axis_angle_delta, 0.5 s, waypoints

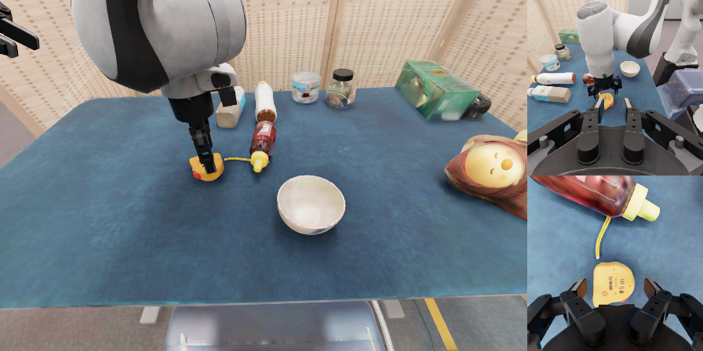R 455 160 47, -4 -4 -100, -93 -36 5, 85. L 404 368 295, 5 -82 -57, -100 -7 2, 30. Camera 105 -5 357, 69 8 -72, 9 -100 -3

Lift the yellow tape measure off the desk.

right position: -0.1 0.0 -2.6; rotation: 0.19 -0.86 -0.48 0.2
left position: 0.0 0.0 -0.1; rotation: 0.27 0.63 0.73 0.2
